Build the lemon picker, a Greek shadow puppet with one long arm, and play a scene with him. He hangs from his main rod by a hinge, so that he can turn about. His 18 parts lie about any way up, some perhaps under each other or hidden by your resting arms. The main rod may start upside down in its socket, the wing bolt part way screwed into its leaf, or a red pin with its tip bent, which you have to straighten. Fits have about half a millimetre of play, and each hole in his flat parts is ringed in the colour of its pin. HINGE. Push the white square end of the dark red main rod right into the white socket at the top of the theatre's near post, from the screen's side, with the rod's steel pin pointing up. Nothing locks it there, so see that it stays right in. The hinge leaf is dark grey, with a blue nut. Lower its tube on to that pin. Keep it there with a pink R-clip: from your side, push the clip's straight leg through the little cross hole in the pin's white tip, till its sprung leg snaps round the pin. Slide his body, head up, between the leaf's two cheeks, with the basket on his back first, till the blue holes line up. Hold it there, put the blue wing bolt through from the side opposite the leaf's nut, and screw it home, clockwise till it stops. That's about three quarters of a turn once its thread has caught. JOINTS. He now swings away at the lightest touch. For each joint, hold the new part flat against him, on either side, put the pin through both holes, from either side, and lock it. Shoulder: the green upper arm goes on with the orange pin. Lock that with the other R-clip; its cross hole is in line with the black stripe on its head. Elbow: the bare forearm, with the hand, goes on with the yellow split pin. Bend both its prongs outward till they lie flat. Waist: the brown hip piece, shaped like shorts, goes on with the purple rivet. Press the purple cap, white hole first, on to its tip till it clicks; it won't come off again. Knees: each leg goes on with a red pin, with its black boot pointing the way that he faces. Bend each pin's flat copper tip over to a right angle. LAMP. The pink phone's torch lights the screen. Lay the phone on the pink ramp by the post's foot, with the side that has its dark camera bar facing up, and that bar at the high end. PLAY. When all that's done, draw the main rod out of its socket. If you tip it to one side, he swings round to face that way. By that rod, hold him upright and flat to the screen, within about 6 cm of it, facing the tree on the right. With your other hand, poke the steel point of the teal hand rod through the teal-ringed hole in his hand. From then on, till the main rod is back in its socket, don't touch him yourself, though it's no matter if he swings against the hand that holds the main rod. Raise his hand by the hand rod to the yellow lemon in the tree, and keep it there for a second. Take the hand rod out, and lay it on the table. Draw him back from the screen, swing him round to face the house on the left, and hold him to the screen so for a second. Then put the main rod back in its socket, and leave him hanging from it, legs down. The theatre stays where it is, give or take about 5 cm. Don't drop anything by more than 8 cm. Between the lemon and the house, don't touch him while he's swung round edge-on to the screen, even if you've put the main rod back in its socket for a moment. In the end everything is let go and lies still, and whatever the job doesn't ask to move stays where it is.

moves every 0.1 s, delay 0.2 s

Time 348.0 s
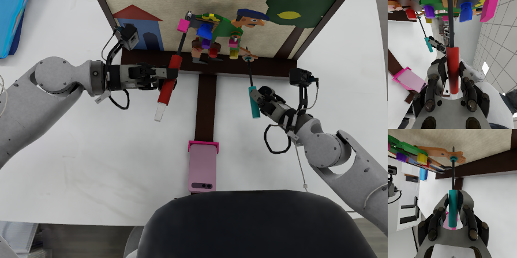C580 R542730321441546567568572511020e624679216 L494692320599509508509400497026e398653251

R527487497501502499490
R525483497501503499490
R519478497
R516476498501502500490
R510473499501503499490
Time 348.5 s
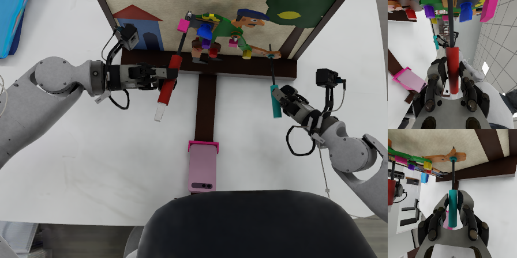C580 R556723320444544570568572510020e632669212 L494692320599509508509400497026e398653251

R506473498
R500470499501501500490
R500470500501502500490
R497470499
R496470499500502499490
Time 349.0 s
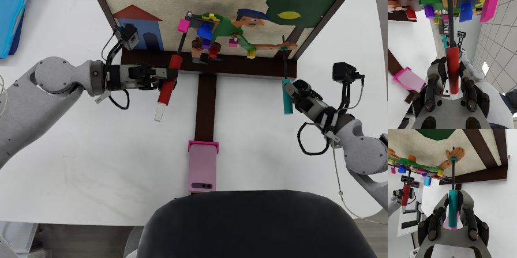C580 R559710319446543572569572508020e636660210 L494692320599509508509400497026e398653251

R497470500
R496468501502501500490
R498480501
R499492501
hold
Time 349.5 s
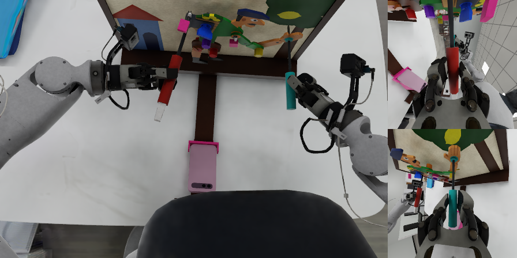C580 R557695319449543574569572505020e638654210 L494692320599509508509400497026e398653251

hold
hold
hold
hold
hold
hold
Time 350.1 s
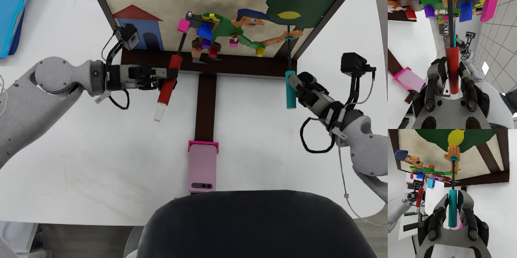C580 R557694319449543574569572506020e639654210 L494692320599509508509400497026e398653251

hold
hold
hold
hold
hold
